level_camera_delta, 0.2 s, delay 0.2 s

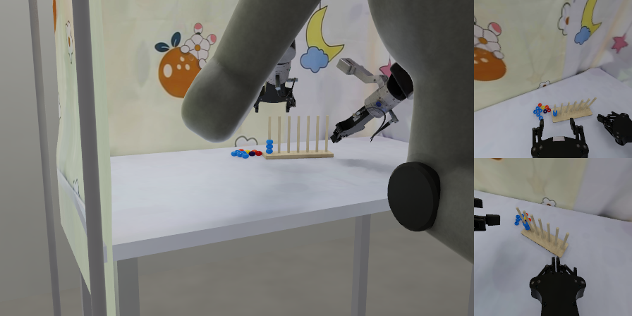R 252 213 1290, -51 62 60, 76 0 65, 3. L 87 130 1260, 0 61 79, 100 0 0, 68. Camera 271, 0 20 98, 100 0 0

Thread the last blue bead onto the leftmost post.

R508484494500500500541 L499503499500500500501
